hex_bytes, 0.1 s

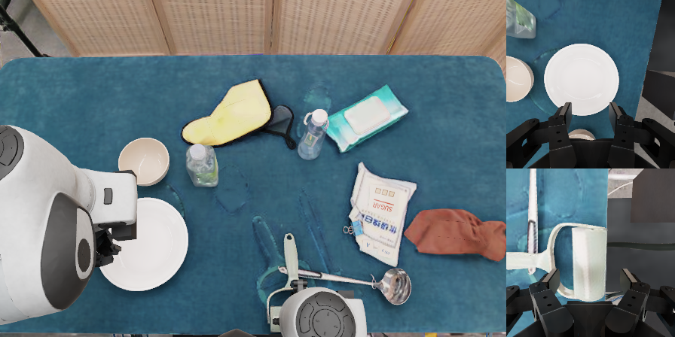R 83 792 -9, 0 100 0, 1 0 -100, 71. L -237 632 129, 0 100 0, 11 0 -99, 45. Camera 874, 0 93 36, 100 0 0

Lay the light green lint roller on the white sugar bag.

80080080080080080028A7FE8077FC800800800785
